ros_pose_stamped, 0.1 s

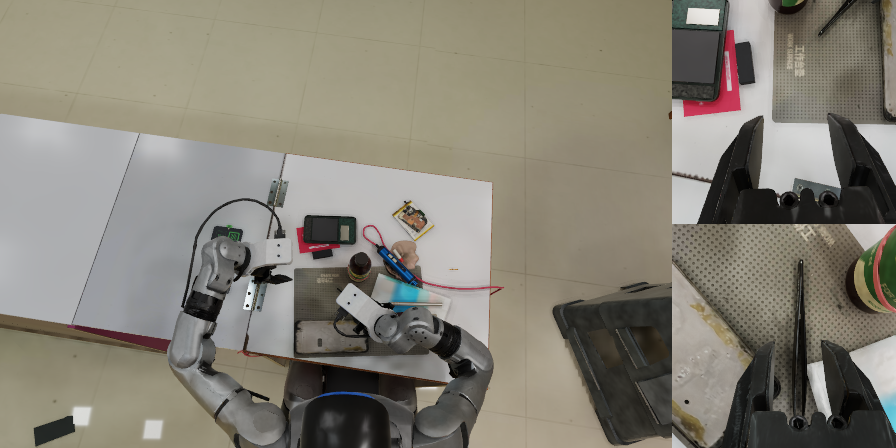R 250 -31 30, 44 37 -82, 78 -61 15, 31. L 320 128 91, 5 -66 -75, -100 -9 1, 43. Camera 74 36 1017, 35 -1 -94, 2 -100 2
right_pose: {position: {x: 0.2499, y: -0.0308, z: 0.0303}, orientation: {x: -0.846, y: -0.439, z: -0.296, w: 0.064}}
right_gripper: {position: 0.0313}
left_pose: {position: {x: 0.3203, y: 0.1278, z: 0.0907}, orientation: {x: 0.693, y: -0.627, z: 0.258, w: 0.244}}
left_gripper: {position: 0.0432}

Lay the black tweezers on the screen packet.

right_pose: {position: {x: 0.2527, y: -0.0288, z: 0.0352}, orientation: {x: -0.843, y: -0.439, z: -0.306, w: 0.063}}
right_gripper: {position: 0.0304}
left_gripper: {position: 0.0442}
